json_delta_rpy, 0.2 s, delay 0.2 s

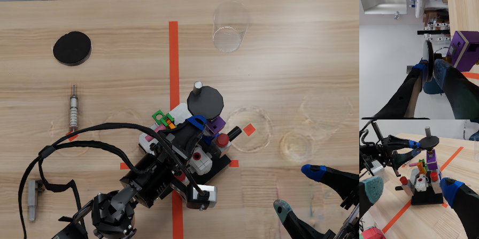R 209 -164 242, 67 72 -18, 66 -68 -32, 69. L 322 -46 195, 73 -67 -13, -12 6 -99, 7. Camera 129 -4 816, 30 -1 -95, -4 -100 0

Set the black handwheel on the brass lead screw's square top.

{"right": {"grip": 0.74}, "left": {"position": {"x": 1.0, "y": 1.7, "z": -1.8}, "rotation": {"roll": -0.7, "pitch": -0.9, "yaw": -2.2}, "grip": 0.00}}
